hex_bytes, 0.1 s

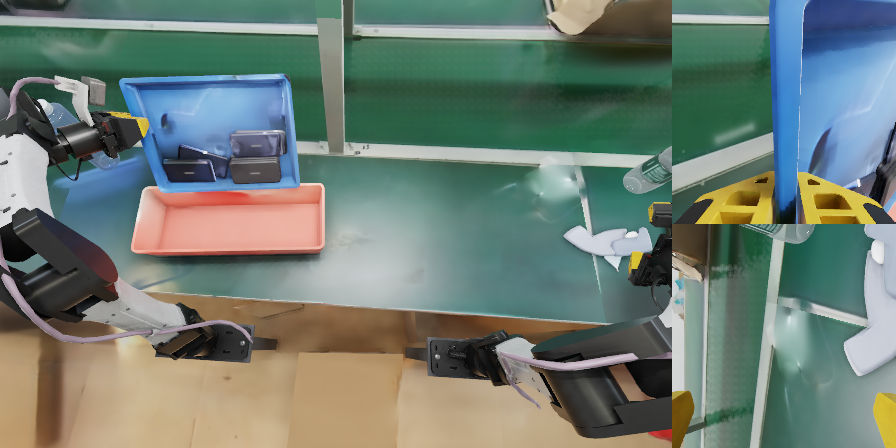R 580 616 202, 24 60 76, 10 76 -64, 93. L -400 554 423, 64 41 65, 77 -33 -54, 7. Camera 800, -2 94 34, 100 2 0

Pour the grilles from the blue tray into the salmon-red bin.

8008008008008008000017EB84879F82387588FFFF
